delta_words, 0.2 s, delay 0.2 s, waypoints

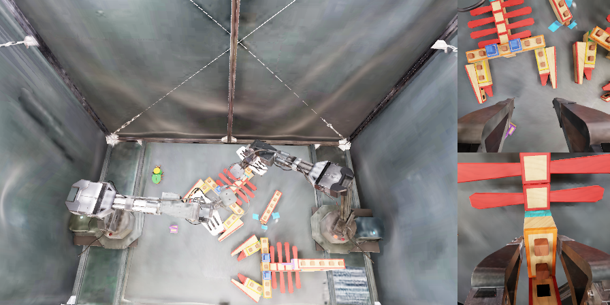R 122 1152 464, -1 100 -4, -67 2 74, 30. L -35 983 220, 25 95 18, 54 2 -84, 46. Camera 1235, 2 90 43, 100 -2 0

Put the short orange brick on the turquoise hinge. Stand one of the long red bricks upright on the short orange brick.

R right 6 down 12 near 4 tipnear 2 tipright 2 open 17 L away 1 tipaway 0 open 2
